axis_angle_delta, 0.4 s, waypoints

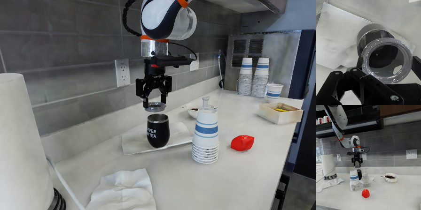R 596 159 167, -1 3 -100, -3 100 3, 77. Camera 86 534 373, 76 -58 -31, -61 -79 -2

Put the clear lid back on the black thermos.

position: -0.4 -0.7 -0.1; rotation: -0.87 -0.21 -0.45 2.3; gripper: 3.7
